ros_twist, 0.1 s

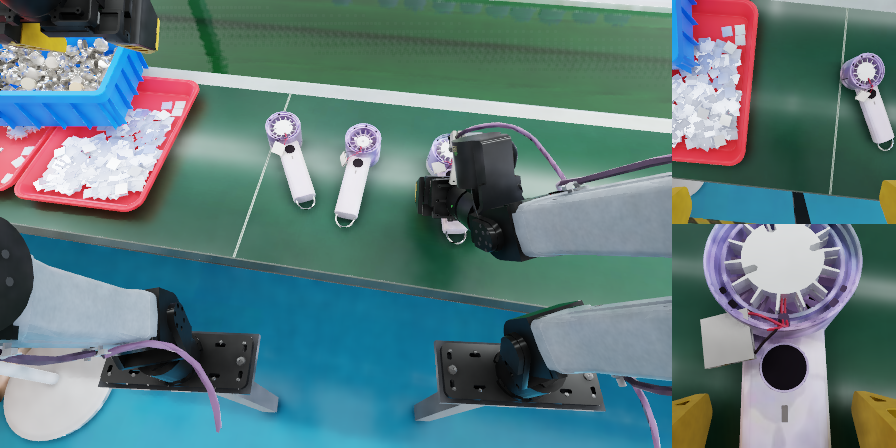R 291 -170 25, 73 2 -69, 3 -100 0, 68. L 278 277 305, 45 1 -89, 0 -100 -1, 89. Camera -90 -3 549, 51 4 -86, 4 -100 -2

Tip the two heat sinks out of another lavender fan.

right_twist: {linear: {x: 0.000, y: -0.012, z: -0.009}, angular: {x: 0.00, y: 0.00, z: 0.00}}
right_gripper: {position: 0.061}
left_twist: {linear: {x: 0.000, y: 0.000, z: 0.000}, angular: {x: 0.00, y: 0.00, z: 0.00}}
left_gripper: {position: 0.090}
